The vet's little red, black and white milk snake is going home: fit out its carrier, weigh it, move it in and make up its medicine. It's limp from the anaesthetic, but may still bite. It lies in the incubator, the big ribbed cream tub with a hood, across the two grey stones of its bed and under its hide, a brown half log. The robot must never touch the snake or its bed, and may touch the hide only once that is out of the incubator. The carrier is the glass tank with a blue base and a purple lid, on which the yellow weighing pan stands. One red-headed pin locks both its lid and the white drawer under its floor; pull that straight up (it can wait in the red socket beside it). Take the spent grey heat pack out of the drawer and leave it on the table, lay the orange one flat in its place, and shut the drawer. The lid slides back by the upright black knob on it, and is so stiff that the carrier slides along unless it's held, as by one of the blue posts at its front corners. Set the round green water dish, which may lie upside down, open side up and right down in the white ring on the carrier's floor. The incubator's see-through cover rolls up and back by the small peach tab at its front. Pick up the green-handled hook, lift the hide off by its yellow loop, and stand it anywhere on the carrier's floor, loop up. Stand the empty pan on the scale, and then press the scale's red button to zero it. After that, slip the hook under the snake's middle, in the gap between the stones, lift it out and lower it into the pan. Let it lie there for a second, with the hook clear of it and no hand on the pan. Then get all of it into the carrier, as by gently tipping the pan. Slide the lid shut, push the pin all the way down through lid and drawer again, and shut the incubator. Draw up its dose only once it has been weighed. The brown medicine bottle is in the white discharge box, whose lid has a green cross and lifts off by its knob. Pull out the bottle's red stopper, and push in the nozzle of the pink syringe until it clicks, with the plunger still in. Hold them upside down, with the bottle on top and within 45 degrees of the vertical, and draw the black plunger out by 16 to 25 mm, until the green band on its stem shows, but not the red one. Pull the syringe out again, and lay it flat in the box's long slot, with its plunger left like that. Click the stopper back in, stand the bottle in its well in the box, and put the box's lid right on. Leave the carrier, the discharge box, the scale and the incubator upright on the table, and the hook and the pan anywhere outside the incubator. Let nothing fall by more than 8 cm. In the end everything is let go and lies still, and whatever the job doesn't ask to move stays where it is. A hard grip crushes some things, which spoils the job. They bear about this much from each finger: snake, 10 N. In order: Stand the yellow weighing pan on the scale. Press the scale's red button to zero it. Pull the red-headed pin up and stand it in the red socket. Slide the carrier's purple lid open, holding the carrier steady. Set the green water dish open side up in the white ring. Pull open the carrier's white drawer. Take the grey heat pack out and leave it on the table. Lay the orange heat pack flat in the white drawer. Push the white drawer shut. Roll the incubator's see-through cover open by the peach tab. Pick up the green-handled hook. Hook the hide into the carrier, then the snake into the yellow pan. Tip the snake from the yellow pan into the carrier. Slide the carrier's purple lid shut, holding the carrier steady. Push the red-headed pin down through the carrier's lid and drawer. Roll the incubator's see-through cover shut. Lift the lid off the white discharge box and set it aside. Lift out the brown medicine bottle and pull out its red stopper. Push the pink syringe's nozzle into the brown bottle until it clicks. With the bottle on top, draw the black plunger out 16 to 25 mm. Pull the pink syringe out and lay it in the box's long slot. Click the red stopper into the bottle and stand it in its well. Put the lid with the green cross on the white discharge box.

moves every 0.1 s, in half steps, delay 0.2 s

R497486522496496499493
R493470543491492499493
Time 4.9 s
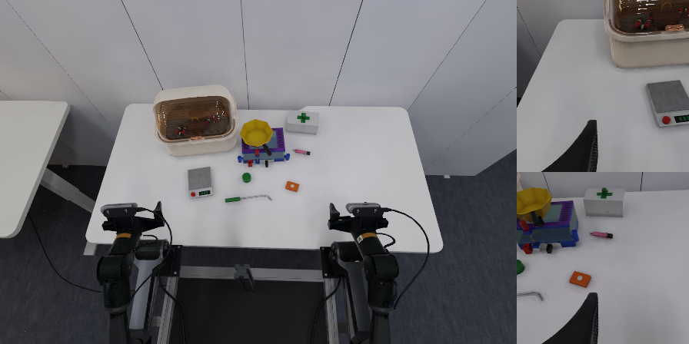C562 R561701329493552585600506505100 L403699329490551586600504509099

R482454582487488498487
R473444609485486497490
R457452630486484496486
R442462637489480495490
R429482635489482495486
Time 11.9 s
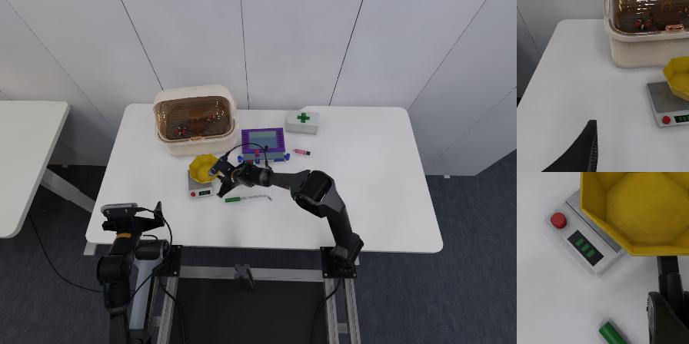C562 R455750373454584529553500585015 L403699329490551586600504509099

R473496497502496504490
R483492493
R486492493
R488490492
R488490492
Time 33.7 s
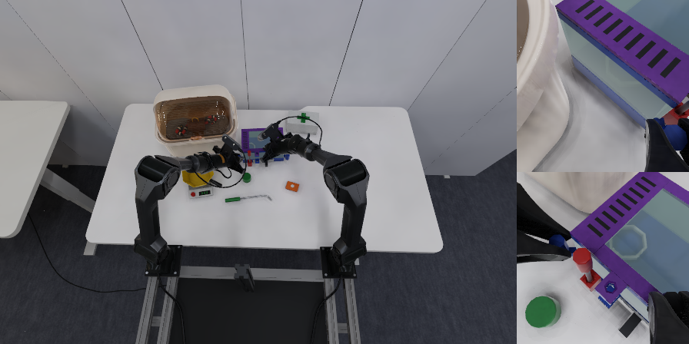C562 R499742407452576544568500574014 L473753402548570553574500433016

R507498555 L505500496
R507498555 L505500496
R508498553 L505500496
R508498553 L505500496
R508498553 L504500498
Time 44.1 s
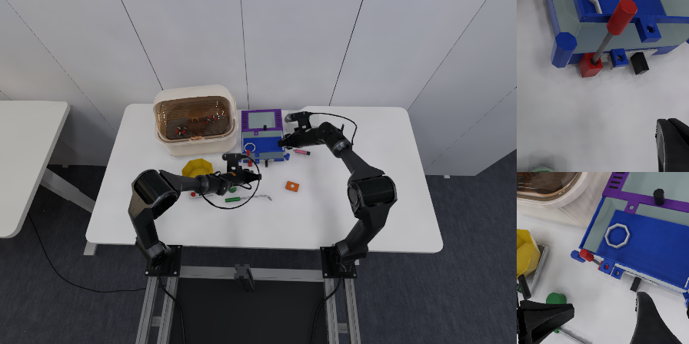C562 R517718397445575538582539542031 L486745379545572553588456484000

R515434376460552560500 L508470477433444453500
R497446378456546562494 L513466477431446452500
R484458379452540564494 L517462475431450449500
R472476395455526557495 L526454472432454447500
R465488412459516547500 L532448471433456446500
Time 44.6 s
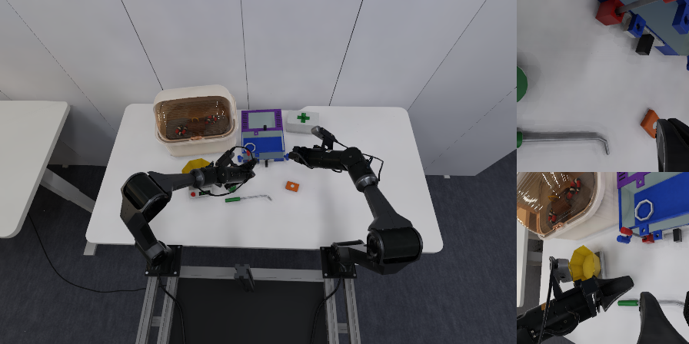C562 R521703372433561543567574500025 L487739375549578538566438543000

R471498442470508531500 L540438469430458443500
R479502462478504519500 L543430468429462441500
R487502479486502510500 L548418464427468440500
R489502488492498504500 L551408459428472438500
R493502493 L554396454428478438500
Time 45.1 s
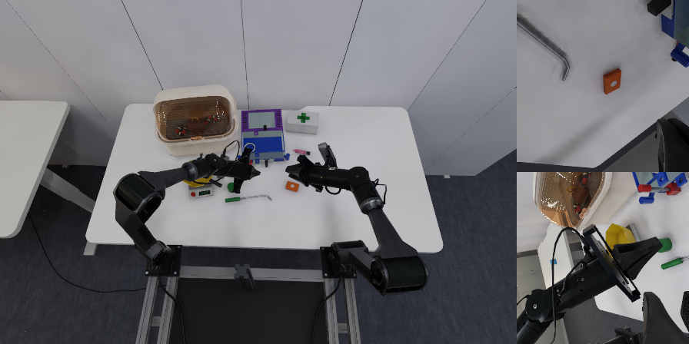C562 R517701358424552539546586476022 L493730371566571523524451584000

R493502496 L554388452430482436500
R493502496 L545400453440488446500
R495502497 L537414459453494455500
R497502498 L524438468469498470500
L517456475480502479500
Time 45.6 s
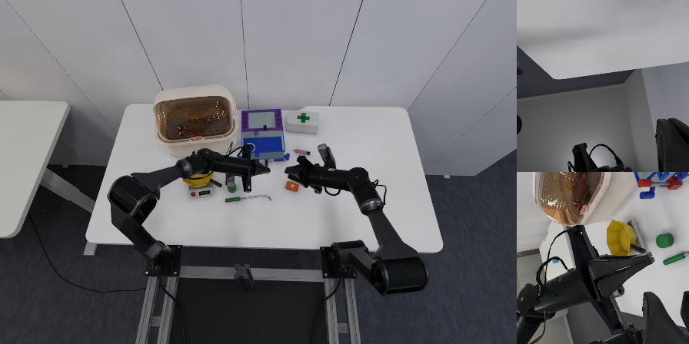C562 R516701357423551538545586475022 L503711364588547508495493600000

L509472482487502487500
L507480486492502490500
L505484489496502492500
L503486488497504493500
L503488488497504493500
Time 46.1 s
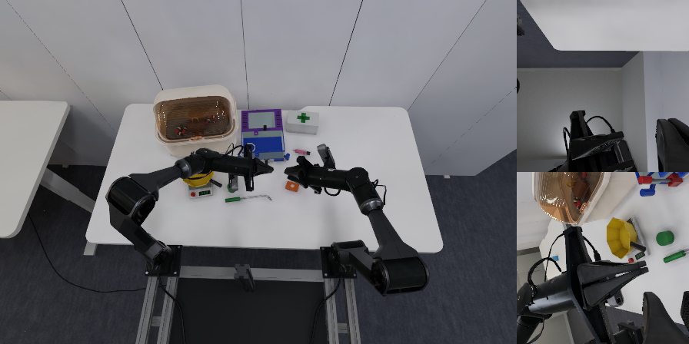C562 R516701357423551537545586474022 L504707363591541506493501600000

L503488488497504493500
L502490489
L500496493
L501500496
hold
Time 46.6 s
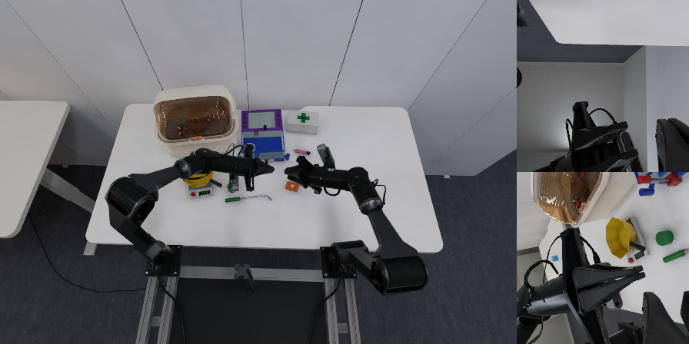C562 R516701357423552537545586474022 L505705361592539504495502600000

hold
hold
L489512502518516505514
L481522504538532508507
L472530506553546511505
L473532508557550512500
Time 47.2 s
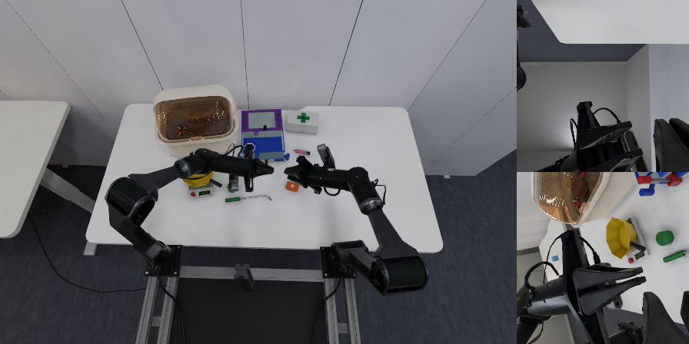C562 R516701357423552537545586474022 L504706361592539502499498600006

L473532508558552510506
L473534508558552510505
L472536510560552511507
L471538512560552511505
L470540513560552511507
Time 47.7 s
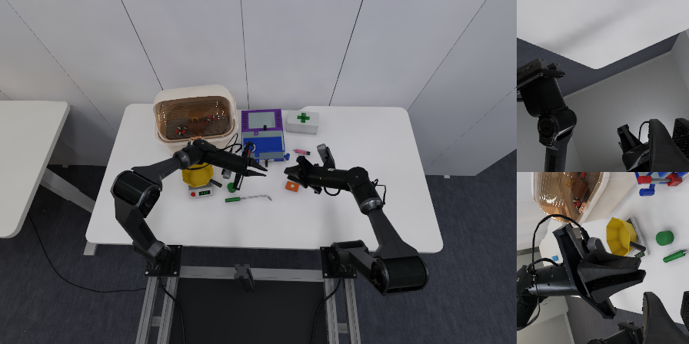C562 R516701357423552537545586474022 L497712362587547486535460585014

L468542515559552513500
L467544517559552513506
L466546518560552511500
L465548517558552510506
L463548519560552511505
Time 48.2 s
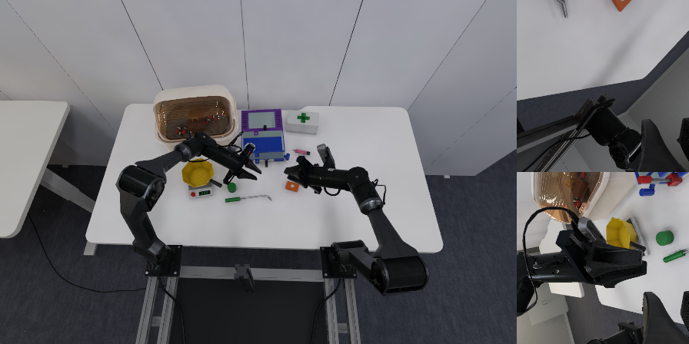C562 R516701357423552537545586474022 L492719363578559478561438550023

L463548519560552511507
L462550521560552511505
L462552525560550511506
L458554530562550512500
L457556529562548512507
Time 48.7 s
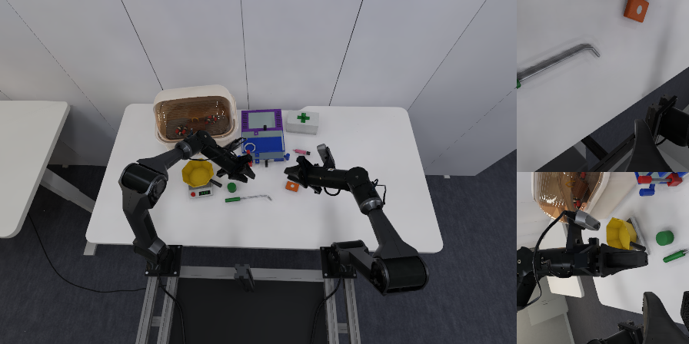C562 R516701357423552537545586474022 L484727364566571476573432499033

L453558527562548512505
L452560526562548512507
L451558527564550512505
L449554526564550512506
L448554528564550512500
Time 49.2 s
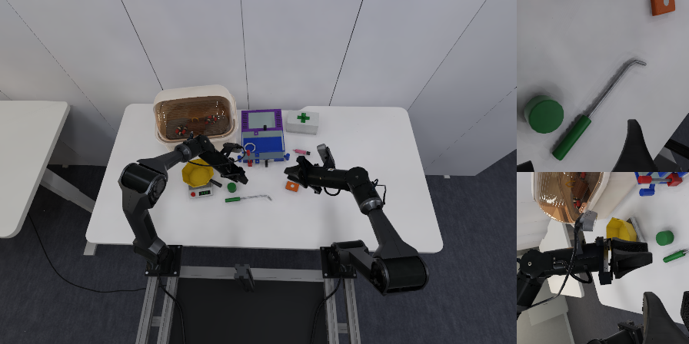C562 R516701357423552537545586474022 L476738367555582484567446450044

L446554527564550512507
L445554526564550512505
L446550524560546511506
L448546523555542510500
L461532522543530507500
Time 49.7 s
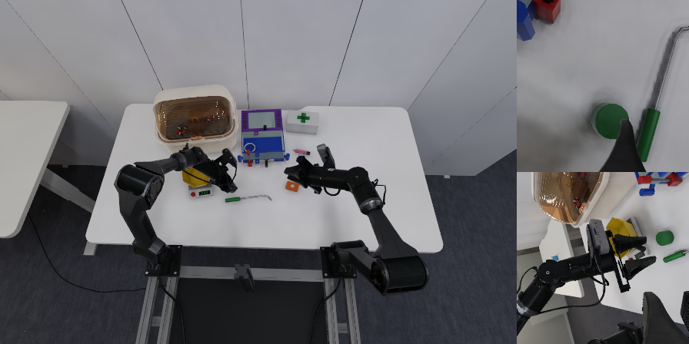C562 R516701357423552537545586474022 L466749368547588500544477413054

L473520518530520506500
L486510514517510504500
L491504513511502502500
L493504510506498502500
L493504510
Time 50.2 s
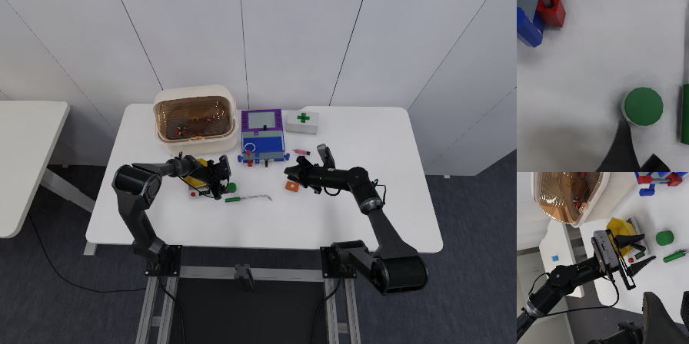C562 R516701357423552537545586474022 L460754370546588511526498403056

L493502510
L493502510
L494502508
L497502505
hold
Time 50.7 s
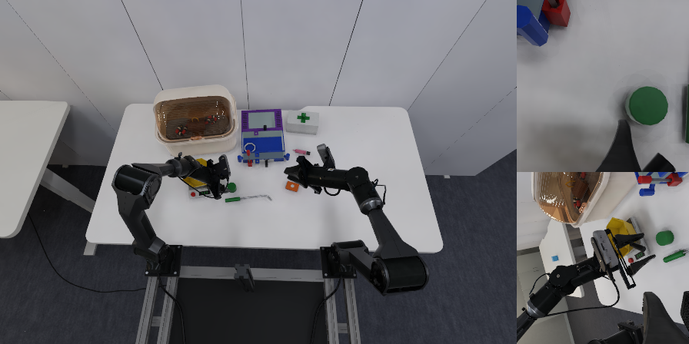C562 R516701357423552537545586474022 L460754371546588513527500404056

hold
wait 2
L512524501
L525546502499502502500
L529556503
L533552505
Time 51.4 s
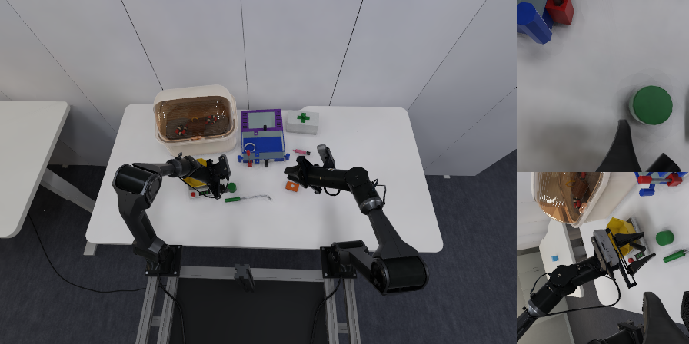C562 R516701357423552537545586474022 L460757371545588513528499404056

L529538510
L527528511
L519514511
L514506507
L511500505
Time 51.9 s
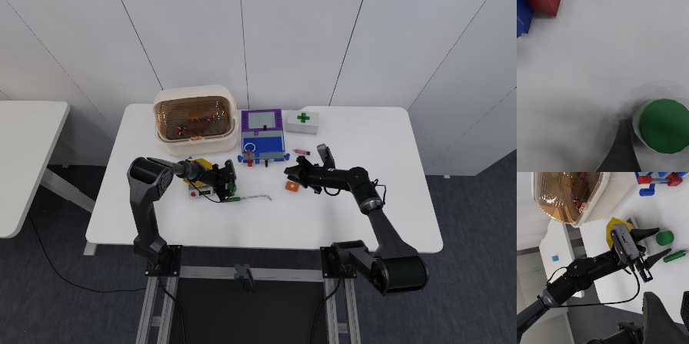C562 R516701357423552537545586474022 L463766372544589512528500404056

L511498505
L511500505
L508500503
L504500501501502498460
L503500499501502498460
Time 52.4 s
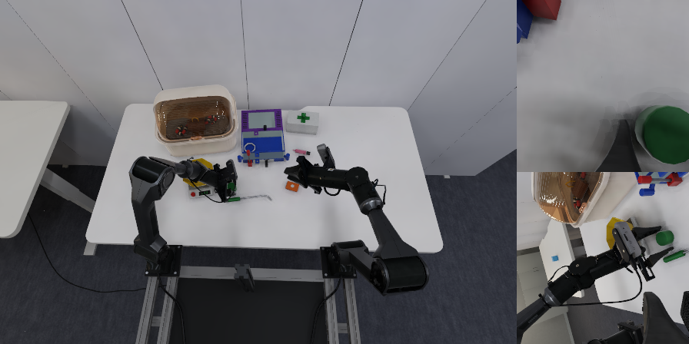C562 R516701357423552537545586474022 L464766372544589513528500404056

L503500499500500500460
L501500498500500500463
L500500500500500500463
L498500499500500500463
R486494493475510512500 L500474500497496498490
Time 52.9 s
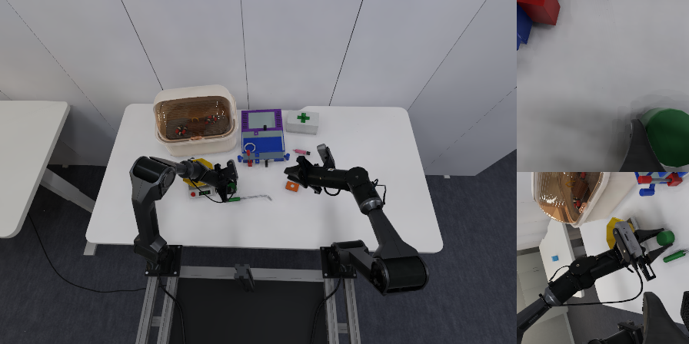C562 R516701357423552537545586474022 L465766372545588513527500404038

R474488485450518522500 L501446498495494497490
R463484480428526532500 L508418491479478488490
R461484476420526533500 L516402484464466481490
R460486473420526533500 L522402474448452473490
R460484473420526533500 L524406468441446470490
R459480475420526533500 L526408464437444468490
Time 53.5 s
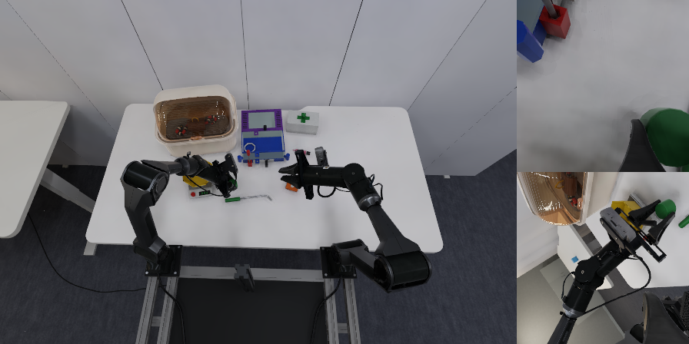C562 R510698354419550529524575439022 L467755371549587509538488408038

R458480477419526535500 L528406466436442467490
R458480477419528535500 L529404467436442467490
R459480475419528535500 L531402468434440466490
R464484478430524530500 L530402469434440466490
R472490484441520523500 L530402469434440466490
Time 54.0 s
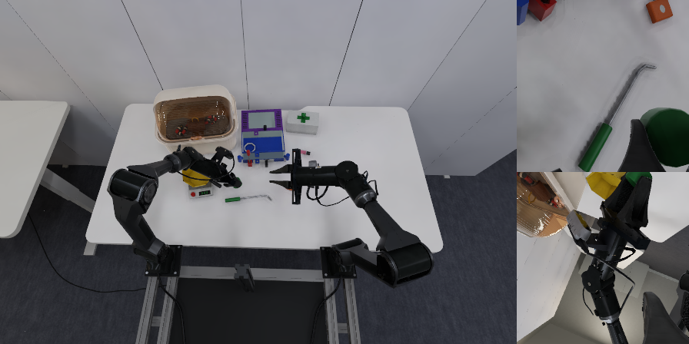C562 R501693348411542519494530405022 L473735365566575497563442449038

R484500492462514513500 L529406464434442466490
R494506498479508506500 L528408461434442466490
R500508500492506502500 L528408461434442466490
R500510500496504499500 L530408462434442466490
R502510501 L531408461434444466490
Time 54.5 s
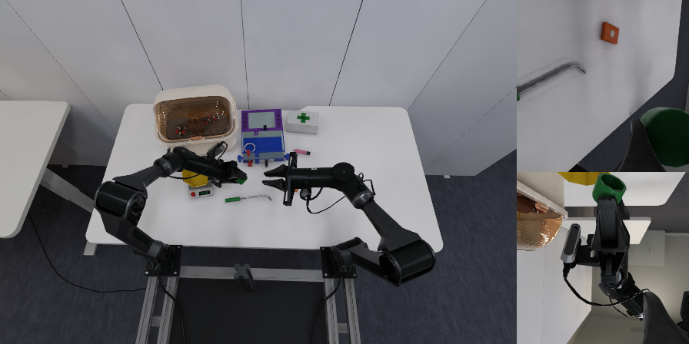C562 R497691346408537516484505401022 L479717360582558501557418507038

R500508500 L530408465434442466490
R500506500 L525418473441446470490
L519428479446450473490
L512452486462464482490
L506470492474474488490
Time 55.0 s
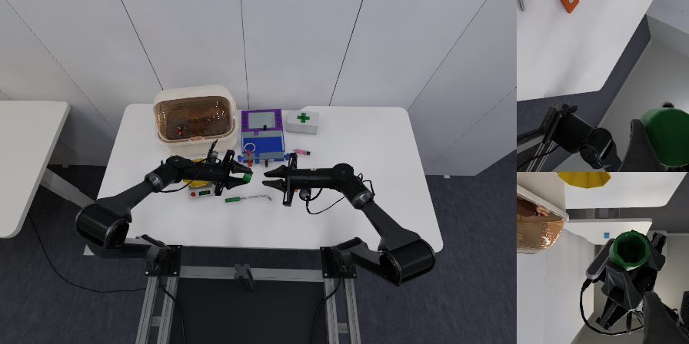C562 R497692347409537517483504402022 L485701354590543512530422554038

L501488496487486494490
L498496496492492497490
L497498498
L498498496
L498500496
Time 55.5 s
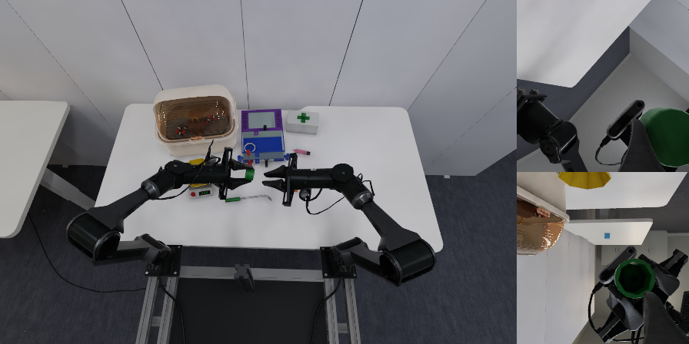C562 R497692347409537517483504402022 L487695353590539519517429568038

L498500496
hold
hold
hold
hold
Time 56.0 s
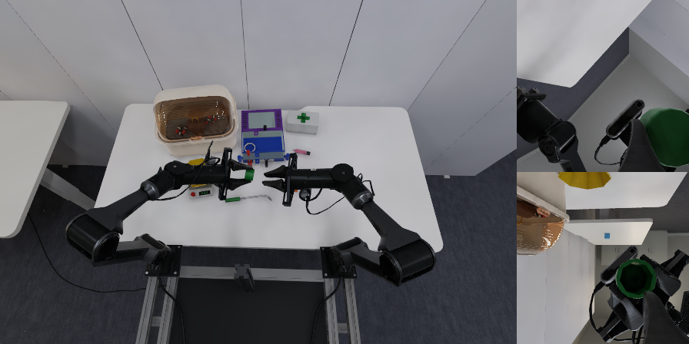C562 R497692347409537517483504402022 L486695353590539519516429569038

hold
R486510503
R471520507500498500500
R463526509
R463528512
R469522511501498498500
R474514509
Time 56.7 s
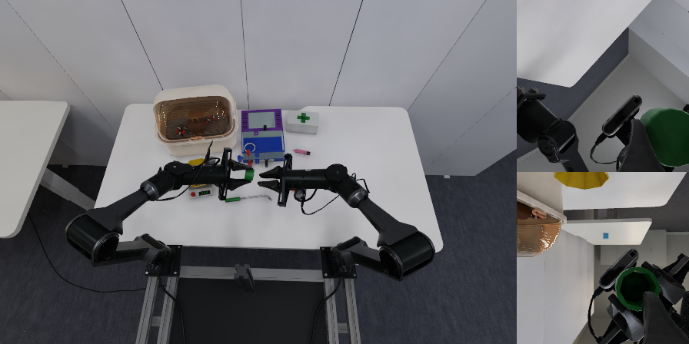C562 R492695347409537516484503401022 L486695353590539519516429569038

R478508507
R478500507
R480494508
R480494508
R487494508
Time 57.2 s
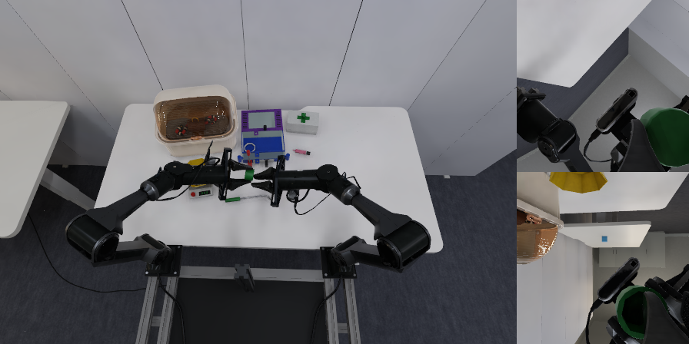C562 R488698348409538515484502401022 L486695353590539519516429569038

R493496507
R494496506
R495496504
R495496504
R495496504
R495496504502498501478
R496496502502498501478 L502498497
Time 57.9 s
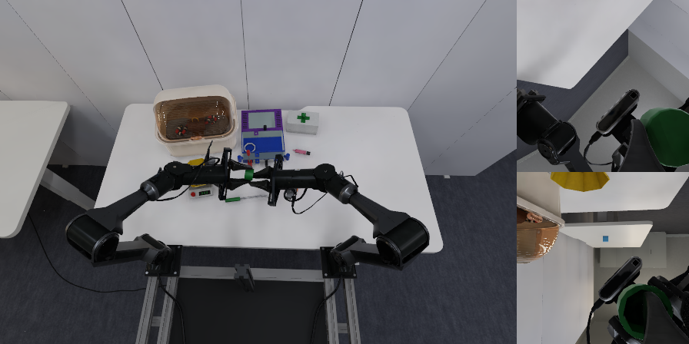C562 R486697348409538516484503401022 L486696353590539520516429569038

R496496495501496503491 L502496497
R498498496496500502494 L504496493
R498498496496500502494 L504496493
R498498496495500504494 L503496495
R498498496 L503496495
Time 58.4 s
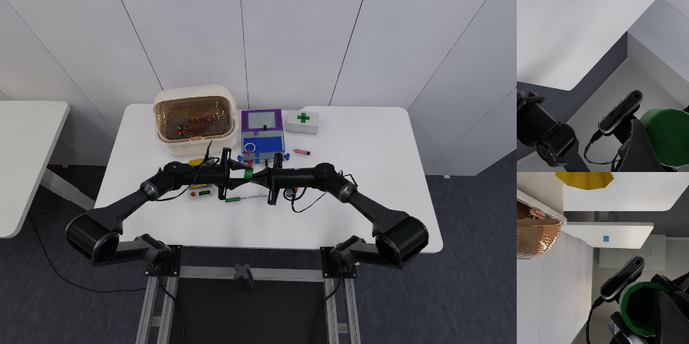C562 R486697349409538517485506401007 L486696354589540521515430569038

R498498496 L503496495
R499498494 L503496495
R499498494 L503496495
R499498497 L503496495
R499498497 L503496495
R499498497 L503496495
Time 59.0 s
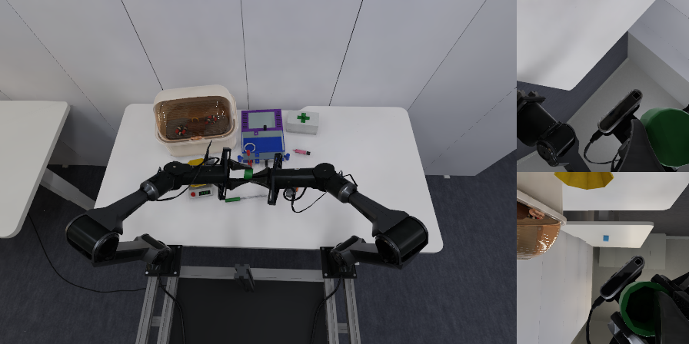C562 R486697349409538517484506401007 L486696354589540520515430570038

L503496495
L502496497
L502496497
L502496497
L502496497
L502496497
L502496497503502499521
L502496497503502499521
L480488494503502499517
R504506505506500494495 L448484506501494503500
R507508507510500492496 L430484511499490504500
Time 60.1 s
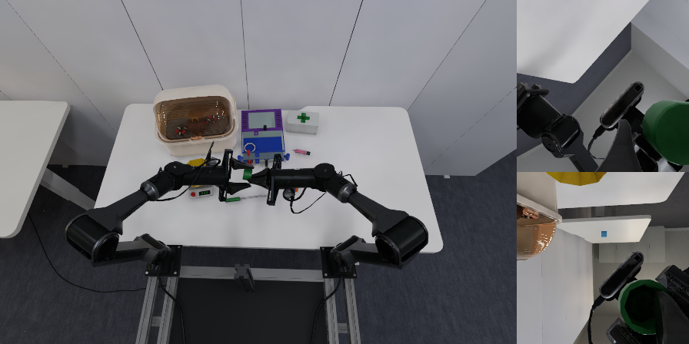C562 R485696348408535515484500401006 L487695351591538516518429568056

R506508506510500492496 L428492507497488505500
R522510510511498491496 L444500508497488505500
R537510513513496492496 L459508511494490506500
R534514525518488483496 L471516514494490506500
R524518533523480477496 L480518516494488506500
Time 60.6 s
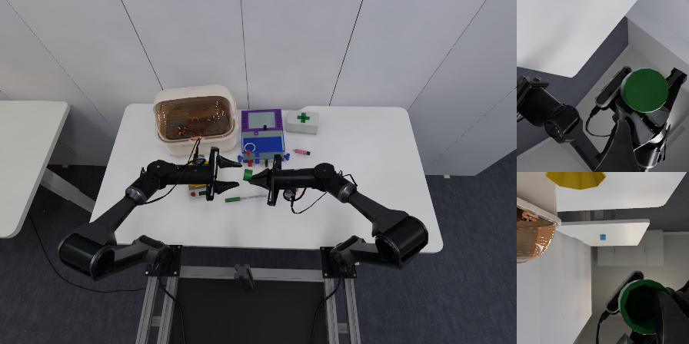C562 R487698349409539515485503401005 L477688349592536516518427566057

R509528552532468466496 L483516518495488504500
R504538565538462458496 L485518519495486504500
R502546573541456453496 L486518522495488504500
R502548573542456451496 L486518522494488506500
R503550574542454448496 L484534535499484512500
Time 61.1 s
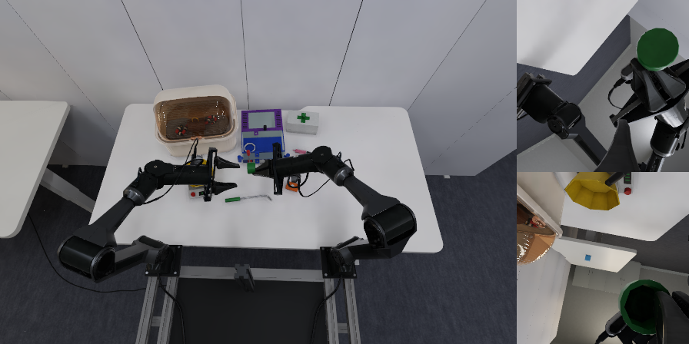C562 R489702358415553508505523403005 L477688348592537515518427566057

R506548578543456449496 L483550547505482518500
R504550577543454449496 L475576570516478530500
R504550577543454449496 L467592586522476539500
R506550578542454448496 L454606594529476550500
R504550580544456448496 L443614599533476558500
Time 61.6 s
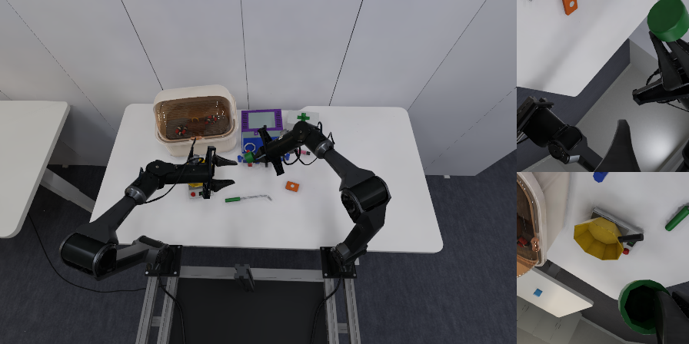C562 R489711375436576504544541420005 L473696356586545525519427566057

R505550583544456448496 L434610595536478562500
R504548584544456448496 L426606593538480566500
R502548588544456448496 L424592586538486566500
R501548589544456448496 L420582581538490569500
R498548593544456448496 L420568574538494569500
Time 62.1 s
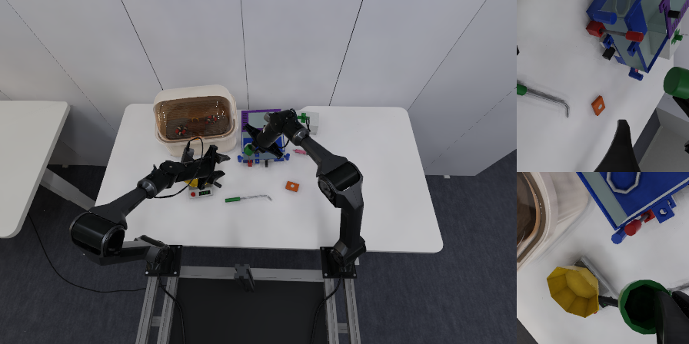C562 R488722392463592512579538452005 L462717374559565548539425554057

R497546594544456448496 L420558569538496569500
R494544592545456451496 L424546564538498569500
R492544591544458452496 L426536561540502570500
R491546575535466461496 L433522557539504567500
R490546563529472471496 L438510553539504567500
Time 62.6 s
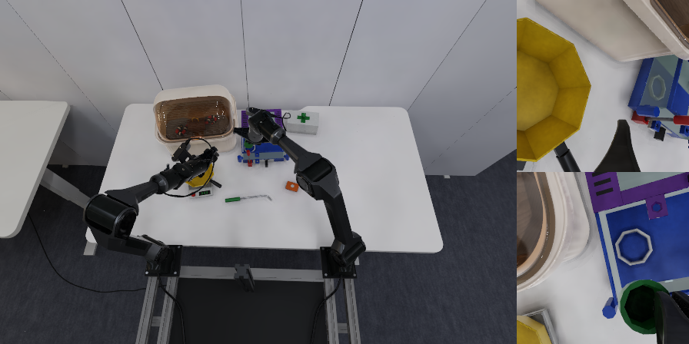C562 R486735411491594533599513491005 L445731388522570568572441537057

R492552540520484484496 L445500550539506567500
R495556526513490492496 L450492546541508568500
R496548517508496498496 L458482542541510568500
R499542509 L467474538541512568500
R500530507 L477470531538510562500
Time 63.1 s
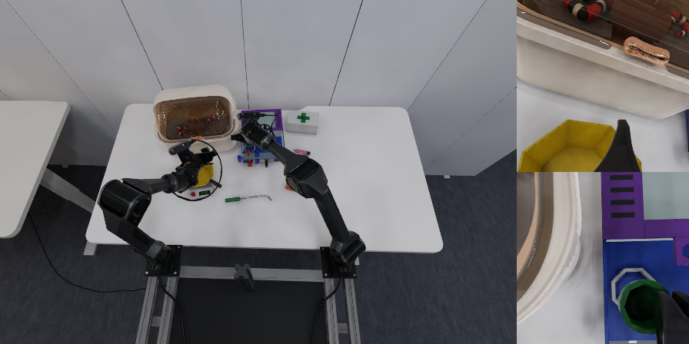C562 R485746418498591542600500504005 L435732397500557582592467523057

R502522508 L486468524536510555500
R502510508 L494476516523508537500
R502504508 L499484509513504521500
R502498508 L501492503506502509500
R503496507 L502496501504502505500
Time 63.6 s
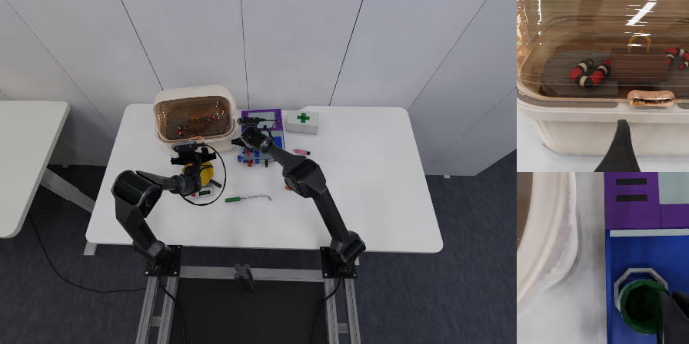C562 R485753418498591542600500504005 L430728402489538592599497513057

R503496507 L501496503505502503500
R503496509 L501496503505500503500
R503496507
R504496505
R503496502
